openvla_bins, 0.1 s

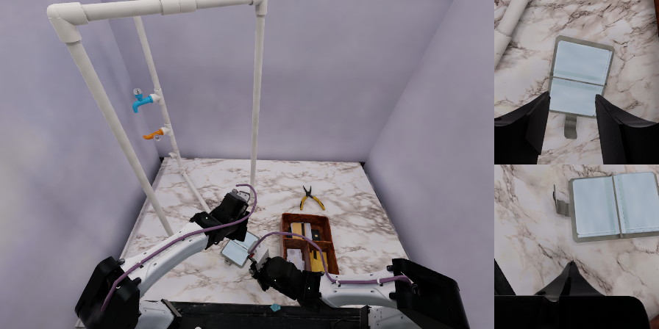R 15 366 722, -70 -2 71, 59 -57 57, 0. L -40 240 767, 27 15 95, 93 21 -29, 46. Camera 834, 1 -71 -71

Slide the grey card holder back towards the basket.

128 128 128 128 128 128 0 123 131 126 128 129 129 132
